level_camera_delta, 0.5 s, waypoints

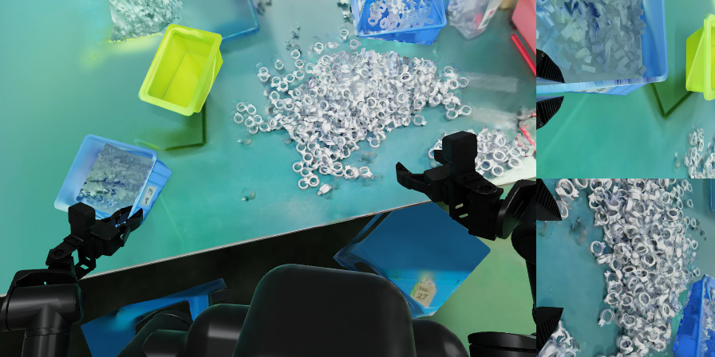R 238 792 270, -25 71 66, 95 5 31, 84. L -483 851 173, 27 72 64, 91 1 -41, 14. Camera 909, -13 95 29, 99 14 0

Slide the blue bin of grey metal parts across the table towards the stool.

R387495522467512496488 L570501457499541499486
